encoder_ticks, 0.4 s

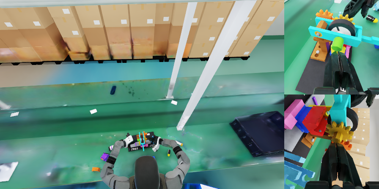R joints -45 -47 42 26 -46 -45 -3, 332 -45 114, 41 85 -34, 13 31 94, 0. L joints -34 45 -21 -1 -23 26 -53, 317 63 120, 32 -80 -50, -94 -35 -5, 0. Camera -47 25 1129, 66 -4 -75, -7 -100 -1
1534,1516,2526,2339,1529,1539,2009,0,1662,2563,1813,2041,1790,2339,1445,0

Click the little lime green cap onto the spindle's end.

1534,1515,2527,2341,1529,1540,2007,0,1654,2543,1803,2034,1793,2347,1455,0
